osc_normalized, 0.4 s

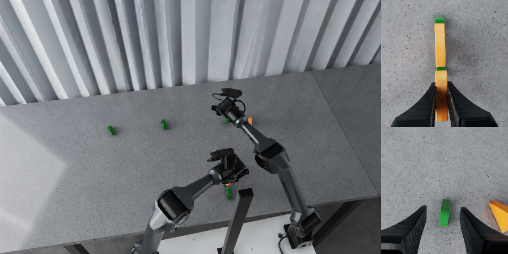R 561 -156 76, 54 -23 -81, -43 -90 -2, 44. L 227 -60 78, 26 -5 -96, -2 -100 4, 13. Camera -319 202 1206, 59 -12 -80, -21 -98 0

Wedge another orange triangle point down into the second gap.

[0.017, 0.010, -0.137, -0.021, -0.015, -0.067, 0.10, -0.001, -0.002, -0.054, 0.020, 0.014, 0.008, 1.00]
